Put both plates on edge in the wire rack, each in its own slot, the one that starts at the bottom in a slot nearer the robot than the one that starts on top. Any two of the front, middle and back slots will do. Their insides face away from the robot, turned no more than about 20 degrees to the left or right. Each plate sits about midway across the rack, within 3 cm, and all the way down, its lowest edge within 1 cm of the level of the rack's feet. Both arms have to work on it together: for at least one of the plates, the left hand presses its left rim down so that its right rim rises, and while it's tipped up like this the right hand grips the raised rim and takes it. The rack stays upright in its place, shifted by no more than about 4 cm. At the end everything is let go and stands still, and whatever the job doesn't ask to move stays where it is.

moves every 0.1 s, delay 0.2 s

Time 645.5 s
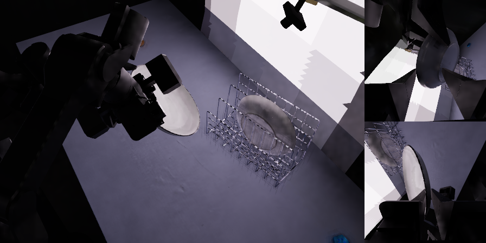C551 R477631366509589545415530458008 L473629376597477487517592463054

L500499500500500500495
L500499500500500500495
L500499499500500500495
L500499500500500499487
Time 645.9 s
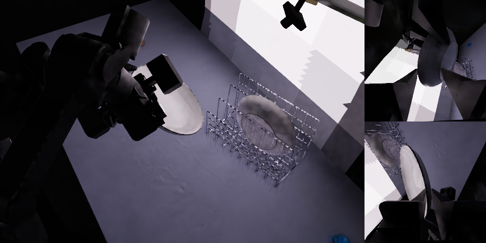C551 R478631366510589545415531458008 L473628376597477487517591463049

hold
hold
hold
hold
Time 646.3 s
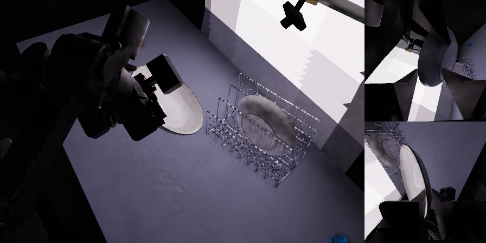C551 R478631366510589545415531458008 L473628376596477488517591463047

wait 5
R500501500500500501527
R499501500500500501527
R498500501500499500523 L500500500500500500490
R501501500 L500499500500500500491
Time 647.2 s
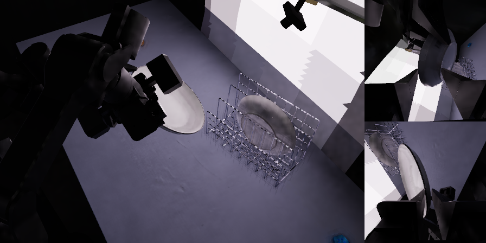C551 R477631366509589546414530458022 L473628376596477488517591463046

R502500499 L500499500500500500491
R502501499
hold
R502501499
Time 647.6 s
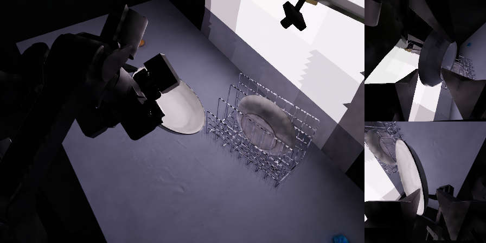C551 R476631366508589546415530457033 L473629376597477488517591463045

R502495496
R500489493
R498485491
R498484490500501499500
R498483487503501498500
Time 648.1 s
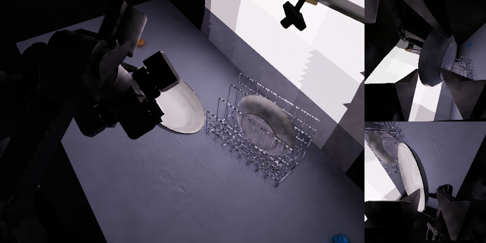C551 R476627365508588546415530457033 L473628376597477488517591463045

R498482486506501497500
R498484487508500497500
R498487488507500497500
R499494493504500498500
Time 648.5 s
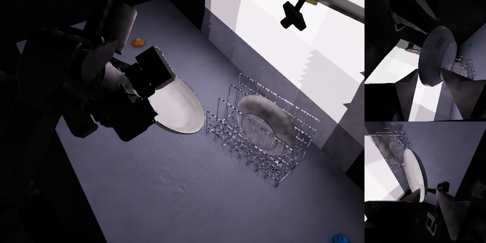C551 R475620360511586551415535460033 L473628376597477488517591463045

R500498498
hold
hold
hold
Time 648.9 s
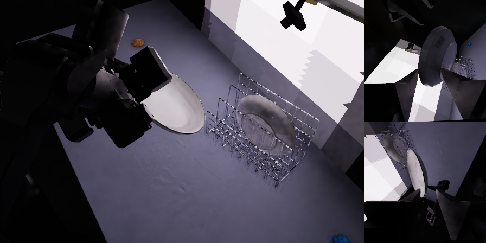C551 R474617358512582556416539462033 L473628376597477488517591463045

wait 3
R502494495502501499500
R504488490503502499500
R505482484505504498500
R504479481506504497500
R504480481506504497500
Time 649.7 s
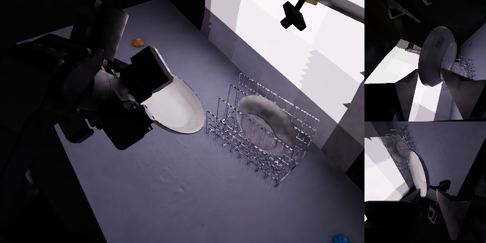C551 R476614355515581557416541465033 L473628376597477488517591463045

R503482484506503497500
R502490491503502498500
R500496497
hold
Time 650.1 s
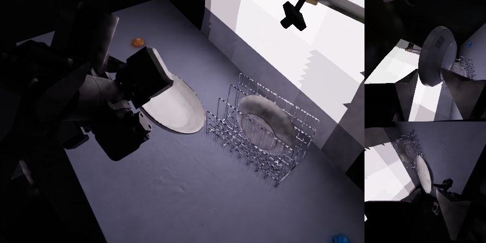C551 R477607348521575562416546472033 L473628376597477488517591463045

hold
hold
L503500501498499501490
L514501504495498504490
L528499506491496507490
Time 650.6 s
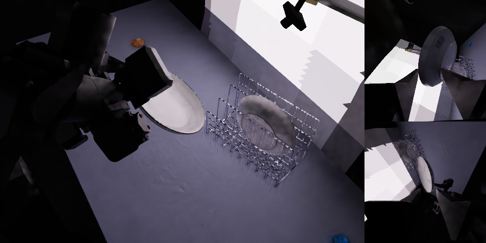C551 R477606348521575563416547472033 L473628376597477488517591463045

L541502509487493510490
L549504508485491512490
L552508507485489514490
L552511505485487514490
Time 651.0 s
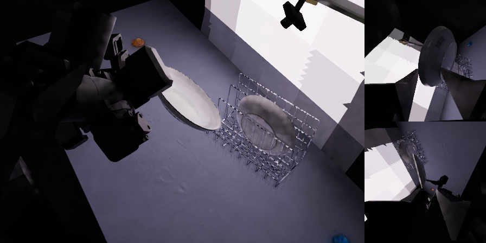C551 R477606348521575562416547472033 L482628377599485495511588454045

L548514502486486514490
L542514499488486513490
L535514497490487511490
L527513497493489509490
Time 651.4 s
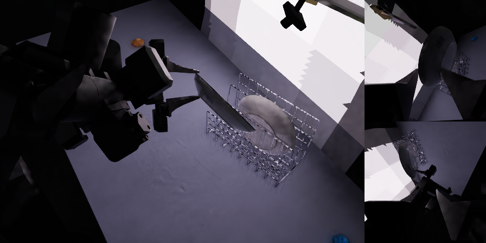C551 R477606348521575562416547472033 L505633378598508516503578437045

L519510496495491507490
L511505498497494504490
L504502499
hold
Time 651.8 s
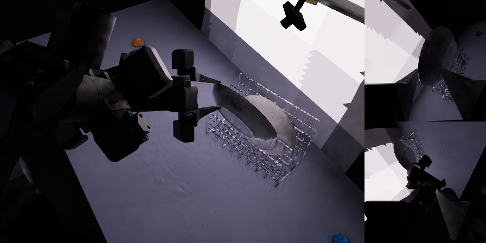C551 R477606348521575562416547472033 L515638376593522529504573432045

hold
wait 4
L505502504498501502490
L510503506497501505490
L508501505497501504490
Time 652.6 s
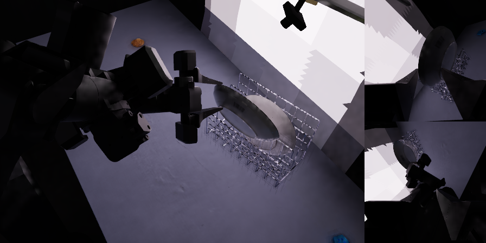C551 R477606348521575562416547472033 L516639376593524530504572431045

L507501506497500504490
L508502506496501505490
L508503508495500505490
L505502505497500503490
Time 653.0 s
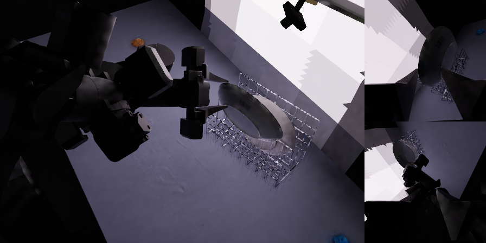C551 R477606348521575562416547472033 L519639379591531528499569428045

L504502504497500503490
L505502505497500503490
L505503505497500504490
L505503505497500504490
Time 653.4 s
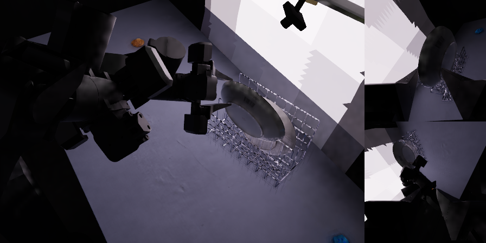C551 R477606348521575562416547472033 L521640381589536527496566425045

L503501504498500502490
L503501503498500502490
L503503502498501502490
L504502502497501502490
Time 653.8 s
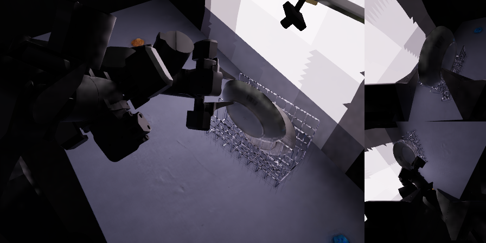C551 R477606348521575562416547472033 L523641383587542525493562422045

L503503503498500502490
L503501503498500502490
L502502504
L503503503498500502490
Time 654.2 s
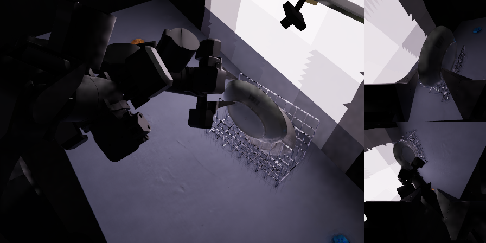C551 R477606348521575562416547472033 L525642384586545523491559420045

L502502502
L502501501498500501490
L502502503498500502490
L502501503
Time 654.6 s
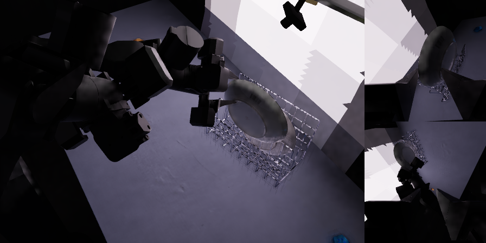C551 R477606348521575562416547472033 L525643385585547523490557419045

L502503503498500502490
L502502503
L502501501498500502490
hold
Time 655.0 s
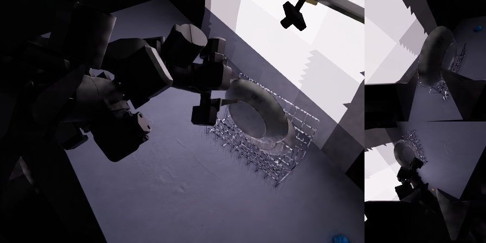C551 R477606348521575562416547472033 L526644386584550522489555417045

hold
hold
hold
hold
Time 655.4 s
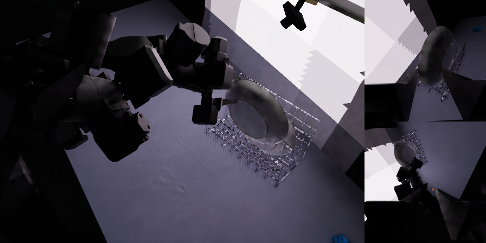C551 R477606348521575562416547472033 L527644386583552521488553416045

hold
L501506502499501501490
L503511503498501501490
L503510502
L502512501499500502490
L502512501
L502512501499500501490
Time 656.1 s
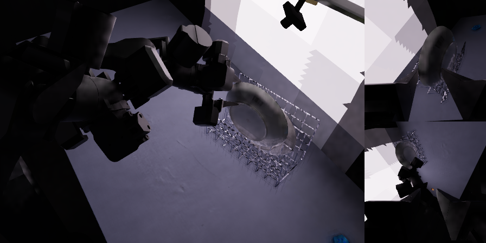C551 R477606348521575562416547472033 L527647387583553519486552415045

L501512501
L500511501
L501511500
L500509500
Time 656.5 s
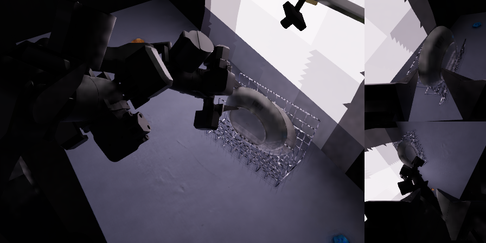C551 R477606348521575562416547472033 L528651388582554519486551415045

L500507500
L500508500
L500507500
L500507500
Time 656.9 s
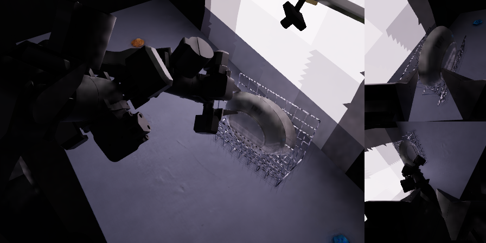C551 R477606348521575562416547472033 L528655388582554519486551415045

L500506500
L499506500
L499505500
L500505500
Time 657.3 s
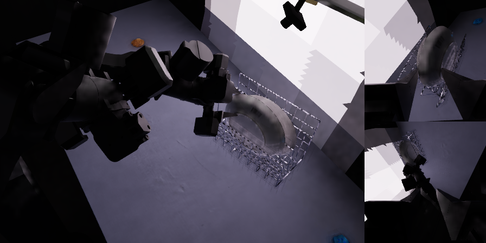C551 R477606348521575562416547472033 L528657388582554519486551415045

L500505500
L500505500
L499507500
L499506500
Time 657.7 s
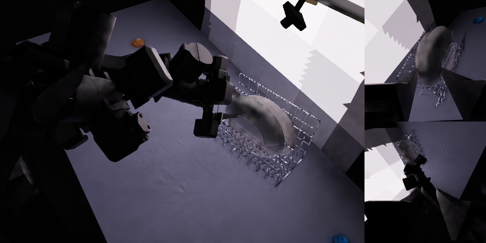C551 R477606348521575562416547472033 L528658388582554519486551415045

L499505500
L499504500
L500504500
L500503500
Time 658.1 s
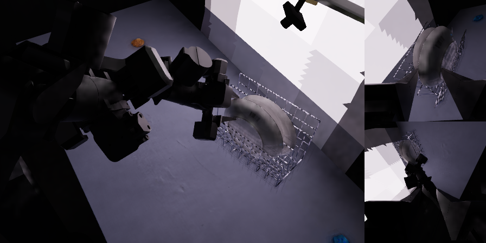C551 R477606348521575562416547472033 L528660388582554519486551415045

hold
hold
hold
hold
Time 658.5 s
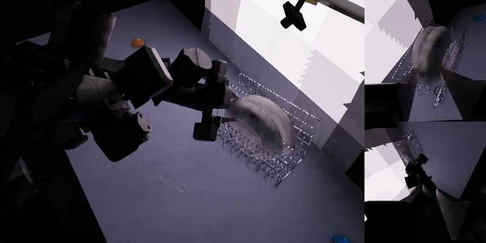C551 R477606348521575562416547472033 L528661388582554519486551415045

hold
hold
L500500500500500500514
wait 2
L500501500500500501485
L500502500500500501489
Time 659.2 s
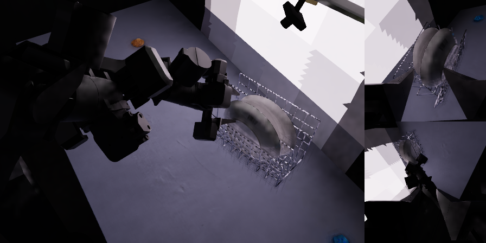C551 R477606348521575562416547472033 L528660388582554519486551415060

hold
L500502500
L500502500
L500502500
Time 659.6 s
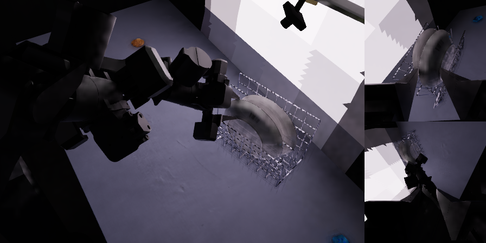C551 R477606348521575562416547472033 L528660387582554518486550415046

hold
L500501500500500500508
L500501500500500500508
L499502500
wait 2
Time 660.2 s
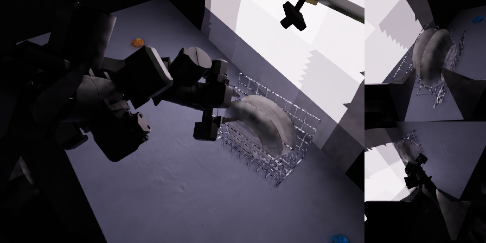C551 R477606348521575562416547472033 L528660387582554518486551415055

hold
L497499500
L493497499
L491491499
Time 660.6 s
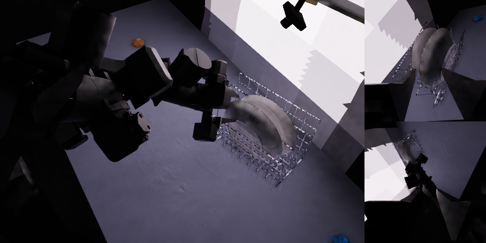C551 R477606348521575562416547472033 L528661387582554518486550415055

L491488498
L489483497
L487480497
L486475497
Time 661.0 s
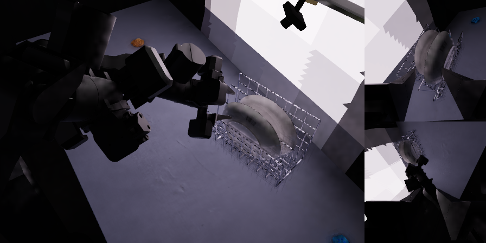C551 R477606348521575563416547472033 L524657387582554518486550415055

L485473497
L486473497
L487475497500500501500
L492485498
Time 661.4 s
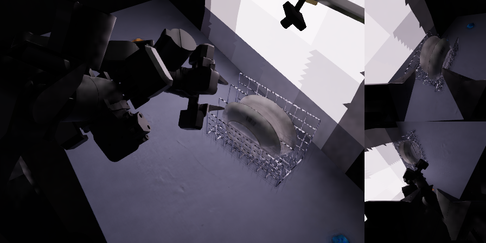C551 R477606348521575563416547472033 L519647386582554518486550415055

L497495499
hold
hold
hold
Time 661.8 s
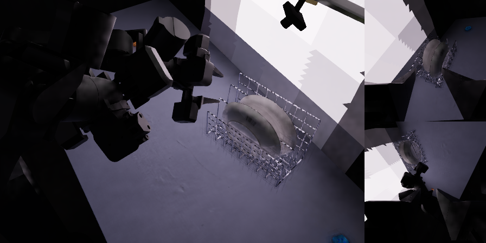C551 R477606348521575563416547472033 L516642385582555518485550415055

hold
hold
hold
hold
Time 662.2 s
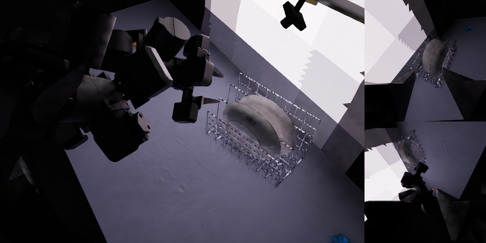C551 R477606348521575562416547472033 L516642385582555518485550415055

hold
hold
hold
hold
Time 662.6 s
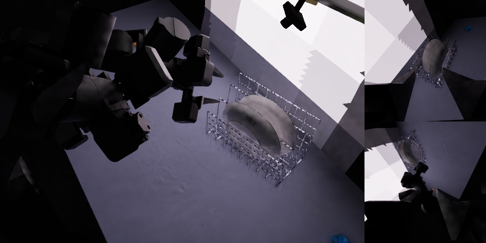C551 R477606348521575562416547472033 L516642385582555518486550415055

hold
hold
hold
hold
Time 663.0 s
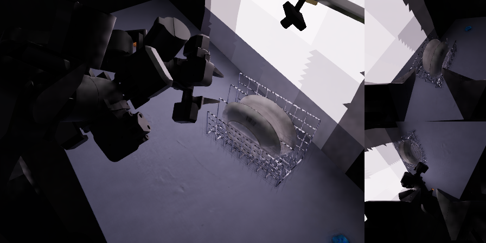C551 R477606348521575562416547472033 L516642385582555518485550415055

done
